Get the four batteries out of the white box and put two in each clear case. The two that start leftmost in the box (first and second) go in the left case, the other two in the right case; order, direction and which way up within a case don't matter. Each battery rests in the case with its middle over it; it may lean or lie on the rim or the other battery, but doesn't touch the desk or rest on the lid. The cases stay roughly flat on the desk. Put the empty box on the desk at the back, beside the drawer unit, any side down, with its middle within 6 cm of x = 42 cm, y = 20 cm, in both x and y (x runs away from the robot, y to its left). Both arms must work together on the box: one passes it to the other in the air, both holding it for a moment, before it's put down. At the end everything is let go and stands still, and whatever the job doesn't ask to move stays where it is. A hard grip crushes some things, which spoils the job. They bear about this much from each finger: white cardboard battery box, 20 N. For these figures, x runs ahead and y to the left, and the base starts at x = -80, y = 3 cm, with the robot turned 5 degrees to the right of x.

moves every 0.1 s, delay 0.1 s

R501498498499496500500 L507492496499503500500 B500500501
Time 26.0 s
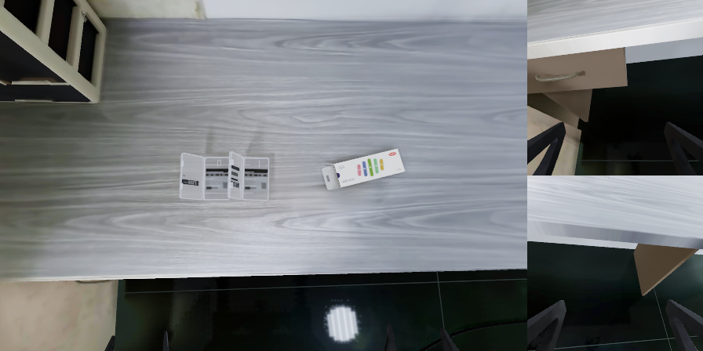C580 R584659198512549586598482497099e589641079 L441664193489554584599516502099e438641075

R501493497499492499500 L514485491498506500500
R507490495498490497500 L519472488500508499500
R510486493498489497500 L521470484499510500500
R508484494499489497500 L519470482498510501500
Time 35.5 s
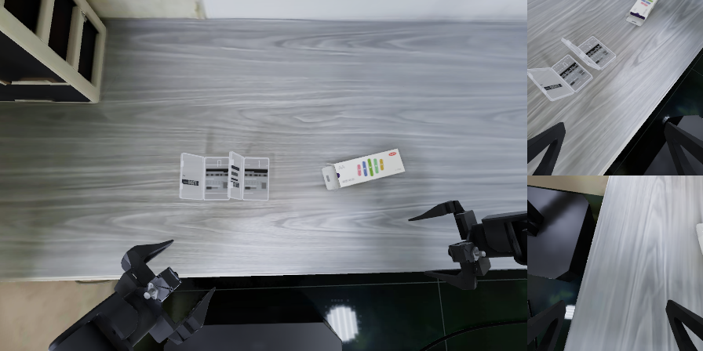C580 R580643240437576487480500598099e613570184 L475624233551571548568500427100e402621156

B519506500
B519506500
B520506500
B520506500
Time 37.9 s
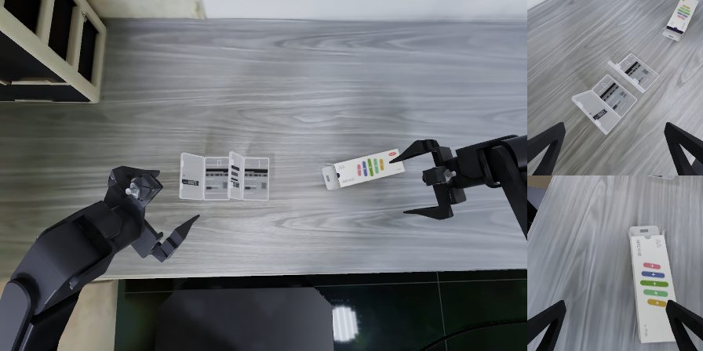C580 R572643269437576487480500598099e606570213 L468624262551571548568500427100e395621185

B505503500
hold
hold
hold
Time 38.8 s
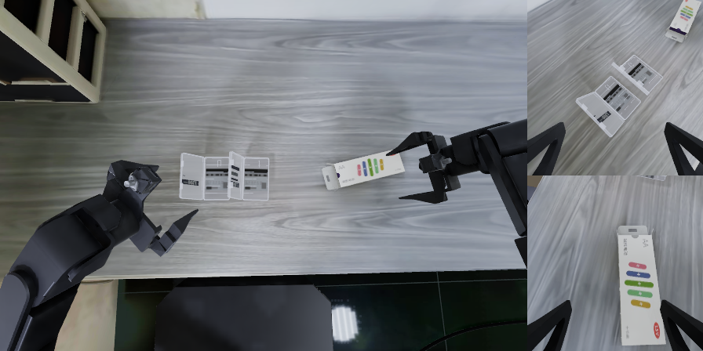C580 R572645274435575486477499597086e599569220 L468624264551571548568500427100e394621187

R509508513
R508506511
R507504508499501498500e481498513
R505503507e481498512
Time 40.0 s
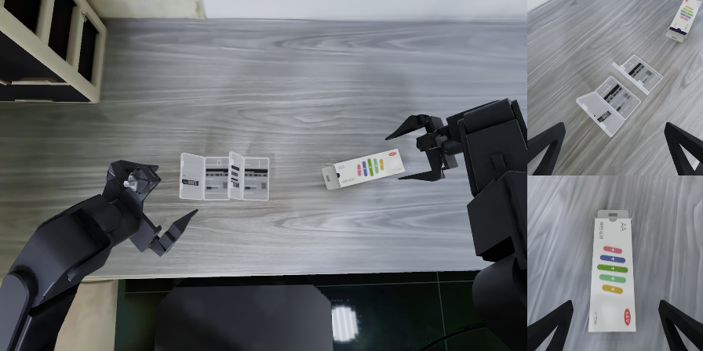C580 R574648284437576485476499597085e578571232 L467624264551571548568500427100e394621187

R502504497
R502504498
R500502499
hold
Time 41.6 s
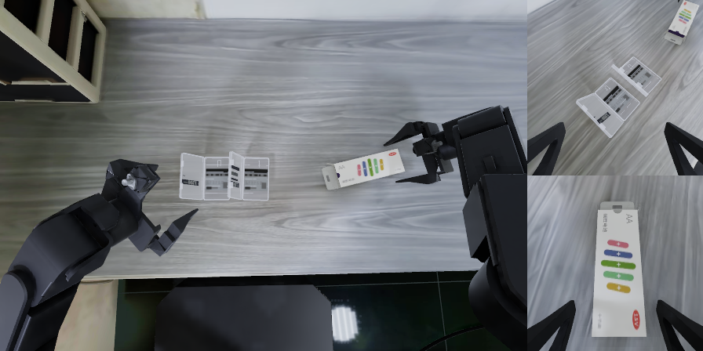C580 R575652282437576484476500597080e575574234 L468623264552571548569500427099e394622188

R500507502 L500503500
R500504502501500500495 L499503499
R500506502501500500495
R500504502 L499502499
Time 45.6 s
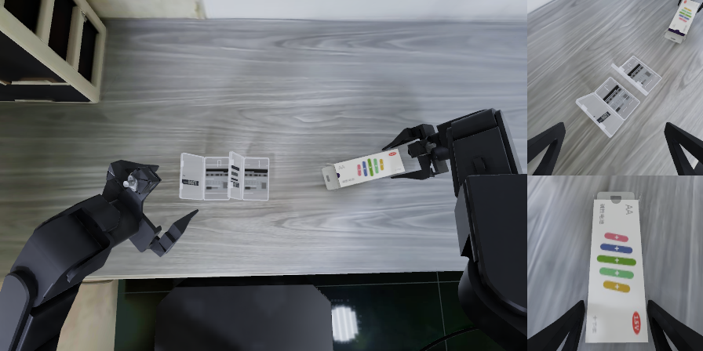C580 R574655283437576485476499597061e573578234 L468623264552571548568500427099e394624189

R500501500500500500495
R500501500500500500495
R500501500500500500495
R500501500500500500495
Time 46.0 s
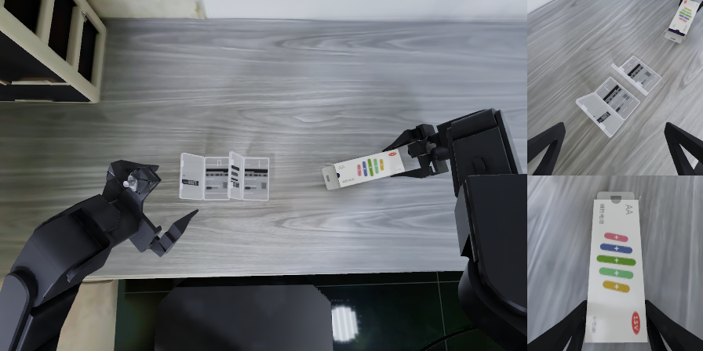C580 R574655283437576485476499597055e573578234 L468623264552571548568500427099e394624189

R500501500500500500495
R500501500500500500495
R500501500500500500507
hold
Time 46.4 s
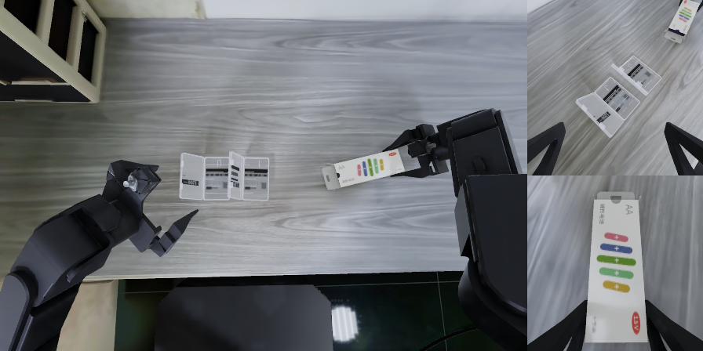C580 R574655283437576485476499597054e573578234 L468623264552571548568500427099e394624189

hold
hold
R500499500501500498500
R499496500501500496500
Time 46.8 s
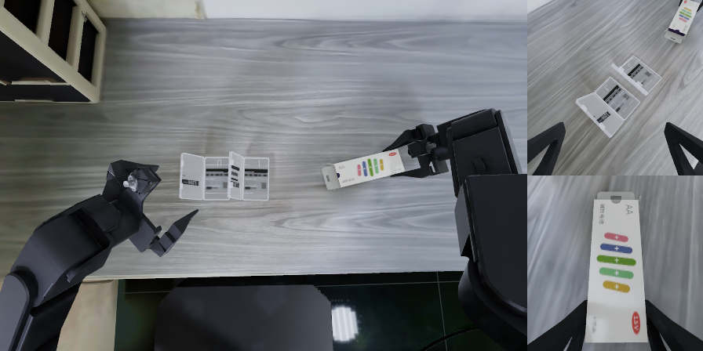C580 R575655283438577486476499597054e574577234 L468623264552571548568500427099e394624189

R497491497501499494500
R495488497502499492500
R492484498503497492500
R490484498503497493500
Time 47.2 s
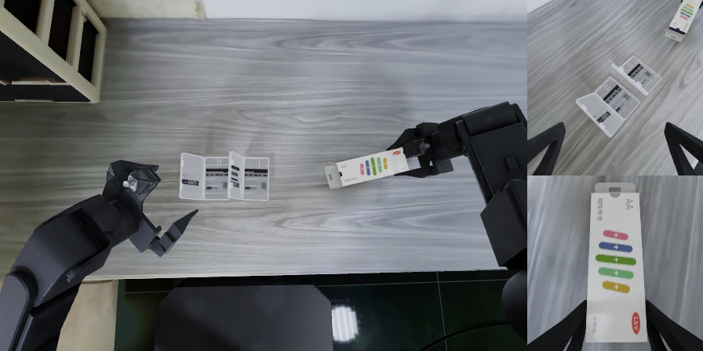C580 R576653283450586488478500597054e584568231 L468623264552571548568500427099e394624189

R489486499502497494500
R490487500502498494500
R492488501503499494500
R494488500503499495500
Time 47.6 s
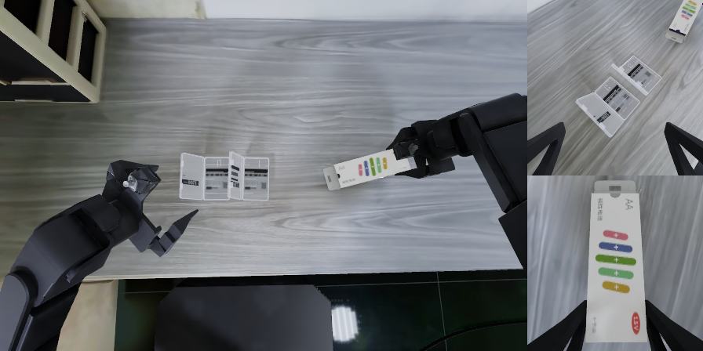C580 R574649282462592490476501597054e590563228 L468623264552571548568500427099e394624189

R495488500503499495500
R495488501503499495500
R494488501502499495500
R494488501502500494500
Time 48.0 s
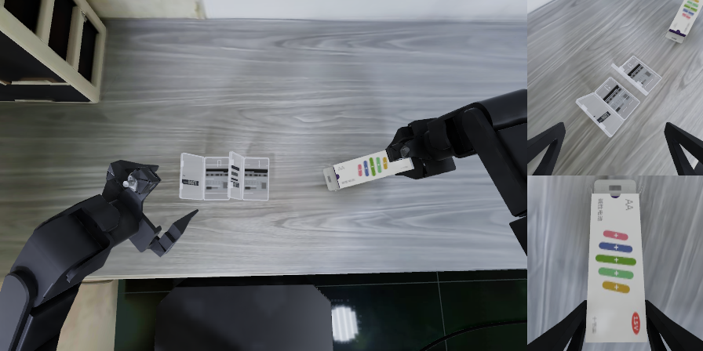C580 R573646282471595492476500597054e594561226 L468623264552571548568500427099e394624189

R495490501503500495500
R496492501503499497500e502491499
R499497499e499489501
R506498499500499497500
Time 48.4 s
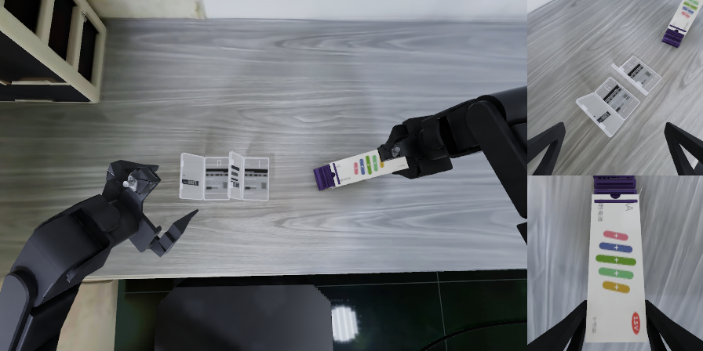C580 R570643282476597495477499597054e595560225 L468623264552571548568500427099e394624189

R503497501
R502496500500500498500
R501493500501500497500
R498491501501499498500
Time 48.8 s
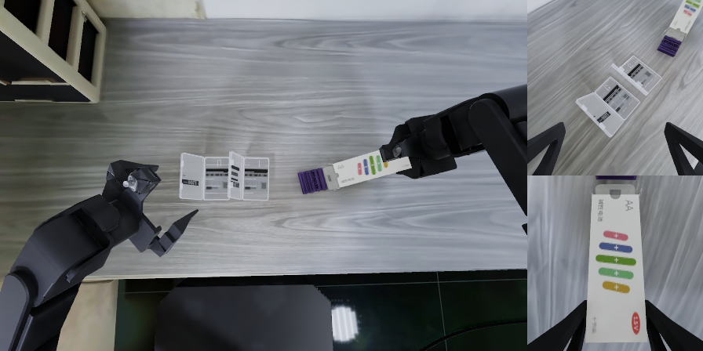C580 R572642282479598495476500597054e595557225 L468623264552571548568500427099e394624189

R499490501501499498500e499487500
R502490502e499485500
R508493501501499497500
R508498501
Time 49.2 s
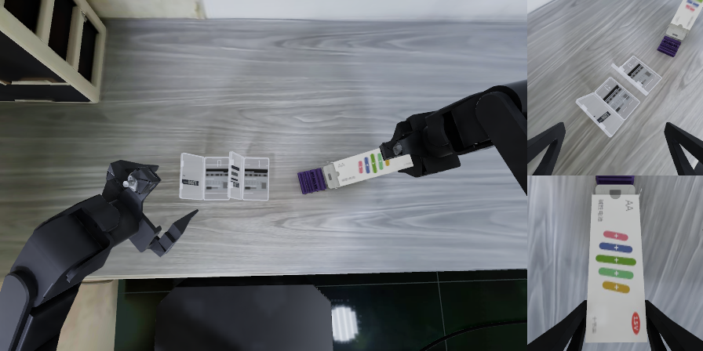C580 R571637283481598496476499597054e594554225 L468623264552571548568500427099e394624189

R510500500
R509499501
R510497502e497490501
R511498502e496489501
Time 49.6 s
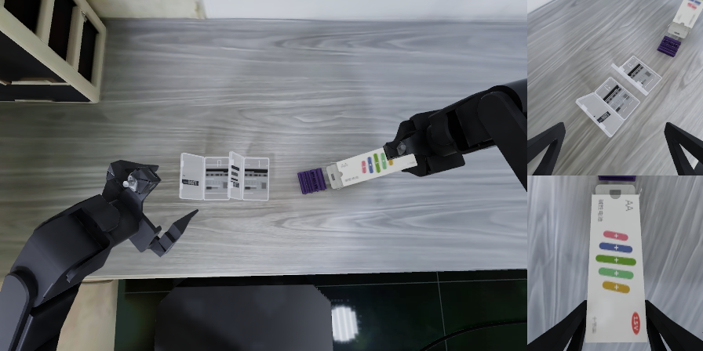C580 R572637283481598496475499597054e594553225 L468623264552571548568500427099e394624189

R511498501
R505500502
R504501501
R504501502
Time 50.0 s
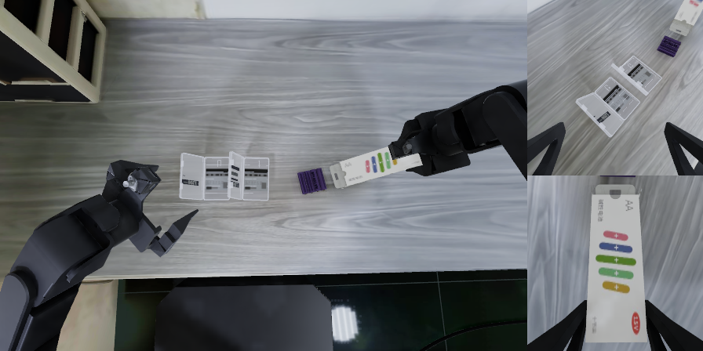C580 R574636282481598495475500597054e593550226 L468623264552571548568500427099e394624189

R504501502
R502500502
R502500502
hold
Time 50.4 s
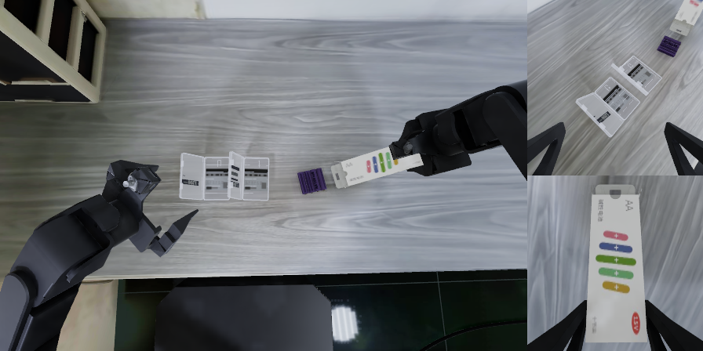C580 R575636283482598495475500597054e593550226 L468623264552571548568500427099e394624189

hold
hold
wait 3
R501496500 L500501501500502499500
R502491501 L500501502500503499500
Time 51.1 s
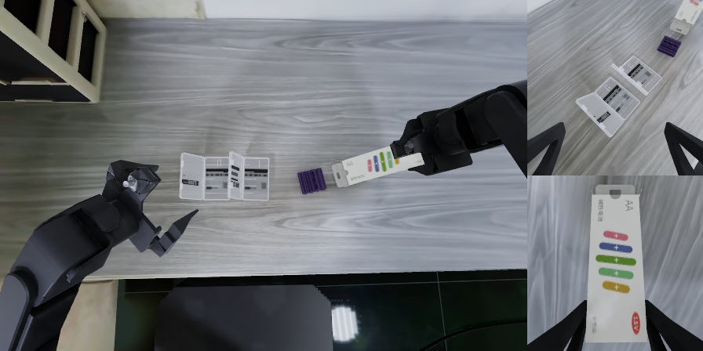C580 R575636283482598496476500597054e593550226 L468623264552570548568500426099e394624189

R496487501500501502500 L497502506500505500494
R489485499500502503500 L497500510501508500494e485481512
R474488497499503507500 L493498515501509500494e482476516
R466490497500503509500e501495498 L491500515500510501500
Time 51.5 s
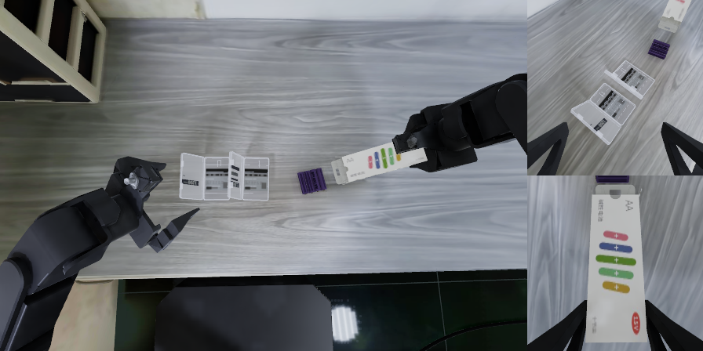C580 R572631283480598496478499598054e593547225 L469622265559568543560499420092e392621191

R473495496500502507500e499495500 L494502513499506500500
R475500492499500505500 L495503512500505501500
R465502492498502508500 L496501510500508500500
R459505490498501508500 L494499512500508500500
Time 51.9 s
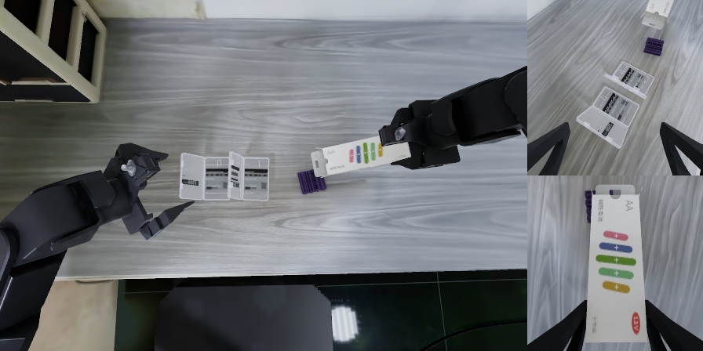C580 R561627284469595499485496599054e593546225 L469622268564568536549500413090e390615196

R459507489498501508500 L492499514500507500494
R457508486497501509500 L494500512500507499494
R457509486496500508500 L494501513500507500500
R456508486496500508500 L494501513499507500500
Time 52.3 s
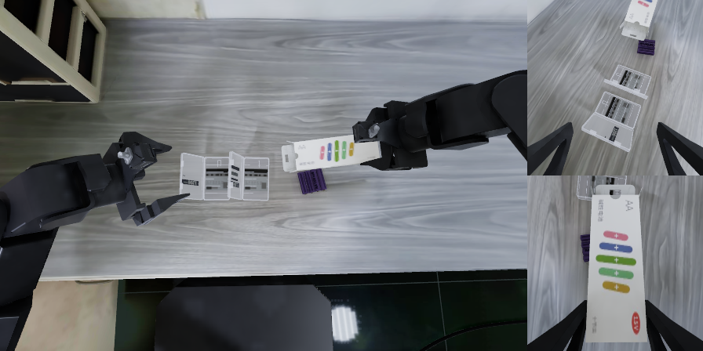C580 R547626283458591501492495600054e593547225 L469621272569567528537500407084e389611201

R454508487497500508500 L495499513500507499500
R453507485497500508500 L497499513500508499500
R453507486497500508500 L499500512499508499494
R453507486497499507500 L500498513499508498493
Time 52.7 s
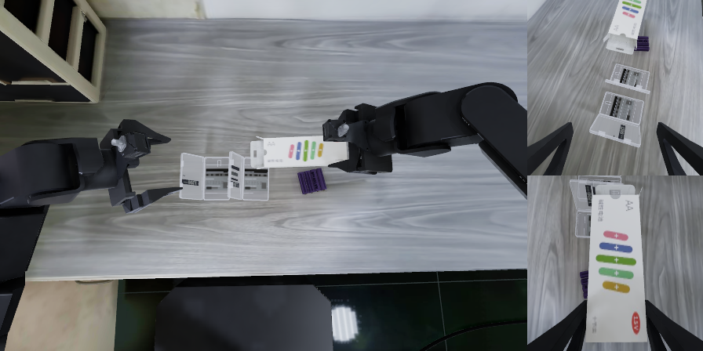C580 R533626282449586503498495600054e591548227 L467621275572567520526501403082e390606206

R452506487497499507500 L504498511500509498500
R452506490498498506500e487516509 L505499512500508498500
R453504493498498505500e483517511 L505498511499508498500
R452504495497498505500 L504498511499508498500
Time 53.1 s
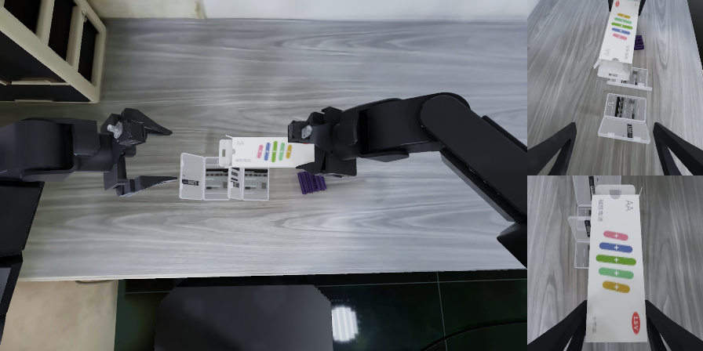C580 R518627282443582504501496600054e587551230 L466620278575566511513501401077e392601212

R455503498498497503500 L507502511500507498500
R460502502 L510504510499506498500
R472503504 L510505506499505499500
R482504502 L513506505500503499500
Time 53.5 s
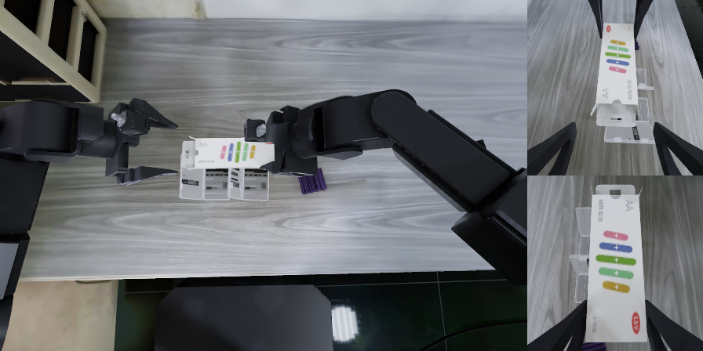C580 R503627282441581501498497600054e578554234 L468621281576565503504500400077e397598217

R487505500 L515508504
R487505499 L518506501499502497500e511501507
R489504498 L516505499499502498500e508499505
R492504497 L509509499
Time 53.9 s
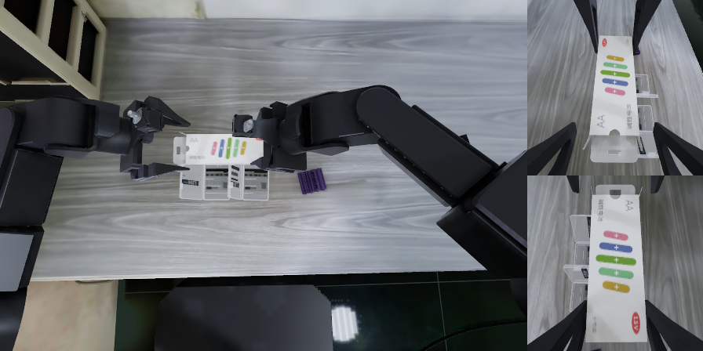C580 R499627283441581502499497600054e575554236 L472624282577564502502500400077e401598220

R495504497e501508500 L510504501
R496504497 L513503500
R496504496 L511503499
R497504497 L510503499
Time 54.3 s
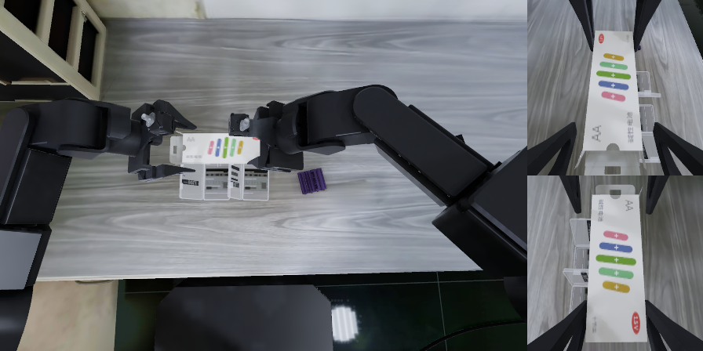C580 R498627283441581502499497600054e575555236 L474626283576565501501501400077e402598220

R498504497 L509503500e503499503
R498503497 L509503499e502498502
R498502498 L504504498
R498500499
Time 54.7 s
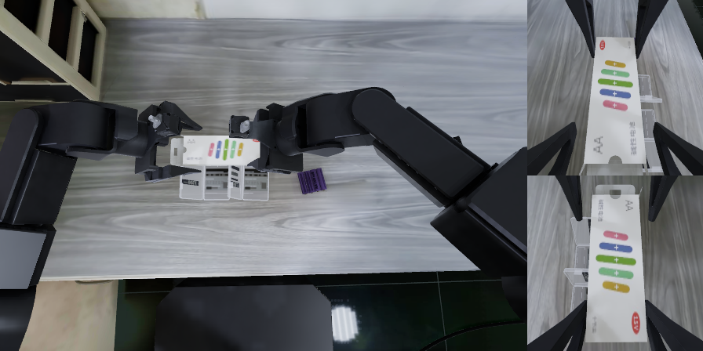C580 R498628283441581501499498600054e575556236 L476628282577564501501500400077e403598221

R498500499
hold
hold
hold
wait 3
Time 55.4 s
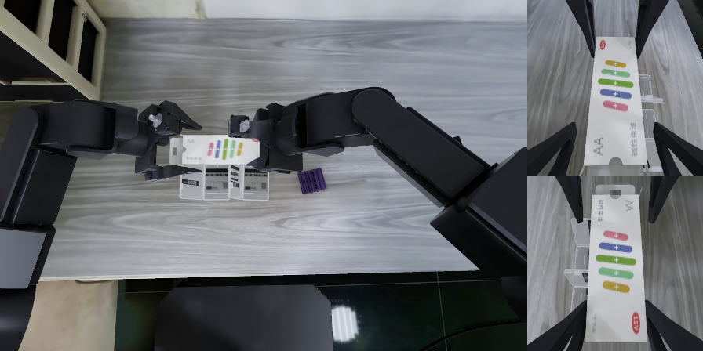C580 R498628283440580501499498600054e575556236 L476627283576564501501500400077e403598221

L502501500
hold
hold
hold
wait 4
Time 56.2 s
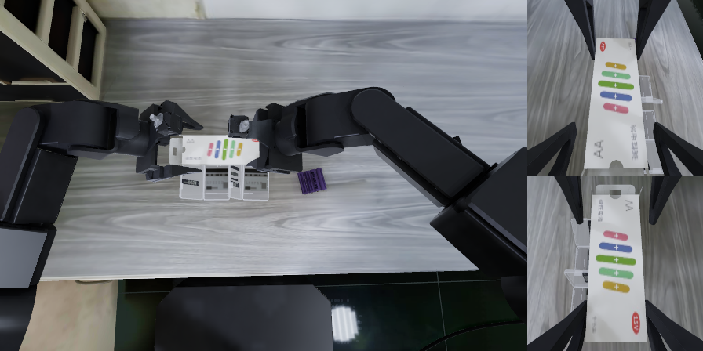C580 R498628283440580501499498600054e575556236 L477627283577564501501500400077e403598221

L500503500
L500504500
L500504500500500500495
L500503499500500500495
L499503499500500500495
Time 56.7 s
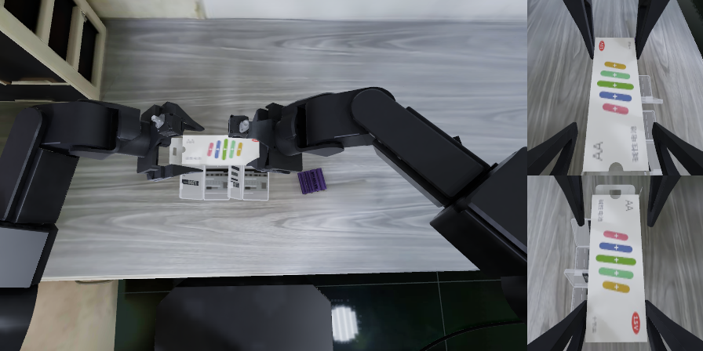C580 R498628283440580501499498600054e575556236 L477628283577564500500500400073e404598221

L499503499500500500495
L499503500500499500495
L499503499500499499495
L500502499500500500495
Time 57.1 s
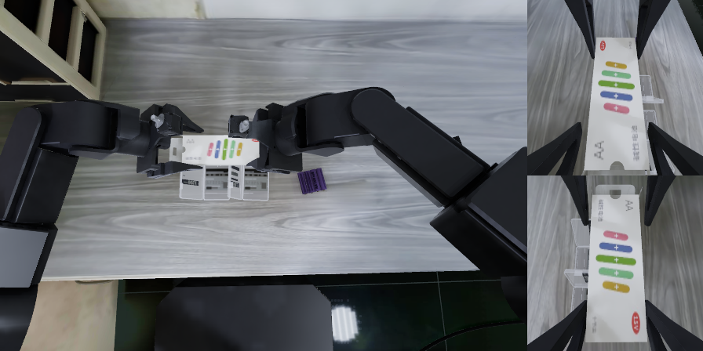C580 R498628283440580501499498600054e575556236 L477628283577564501501501400065e404598221

L500503498500500500495
L500503498500500500495
L500503498500501500495
L499503499499500500495
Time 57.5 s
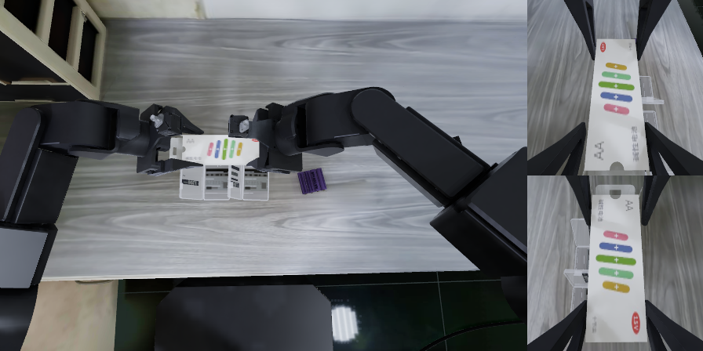C580 R498628283440580501499498600054e575556236 L477628283577564501500501400057e404598221

L499502501499499500495
L499501501500500500495
hold
hold
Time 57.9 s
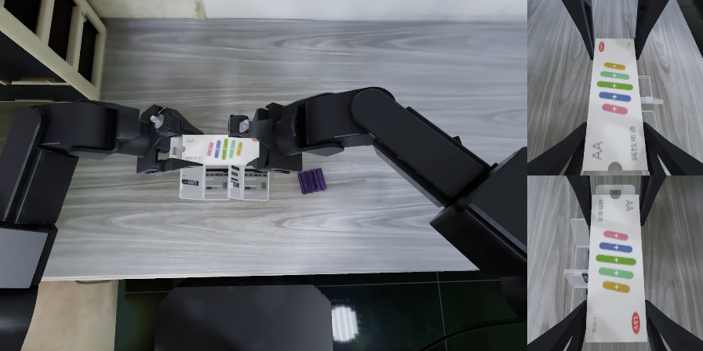C580 R498628283440580501499498600054e575556236 L477628283577564501500501400054e404598221

L499501501500500500507
hold
hold
hold
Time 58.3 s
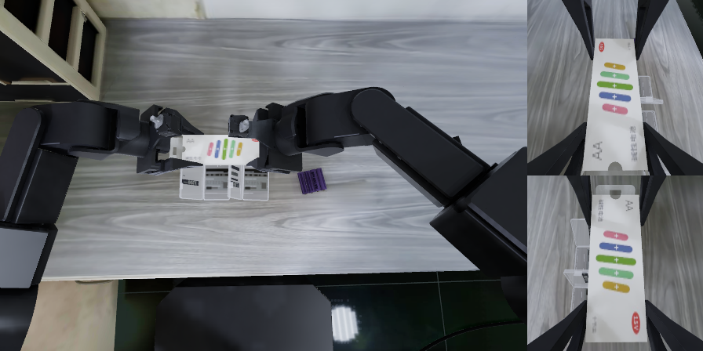C580 R498628283440580501499498600054e575556236 L477628283577564501500501400054e404598221

hold
hold
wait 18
R500501500500501500524
R500501500500500500524
